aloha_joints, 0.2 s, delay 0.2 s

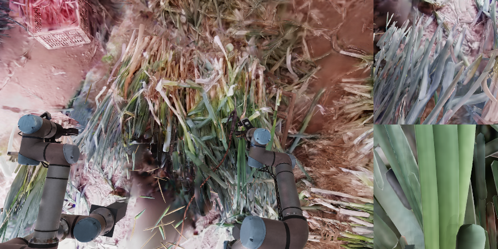R joints 89 -61 100 -137 -83 -2, 647 -290 484, 16 12 -98, -6 99 11, 52. L joints 96 -93 99 -95 -90 -9, 451 631 720, -1 0 -100, -26 97 1, 88. Camera 405 5 1937, 16 3 -99, 17 -99 0
[1.671, -1.622, 1.723, -1.657, -1.565, -0.149, 1.00, 1.561, -1.073, 1.753, -2.396, -1.447, -0.038, 0.60]

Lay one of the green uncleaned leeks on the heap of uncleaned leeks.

[1.671, -1.622, 1.723, -1.657, -1.565, -0.149, 1.00, 1.564, -1.059, 1.752, -2.401, -1.449, -0.035, 0.14]
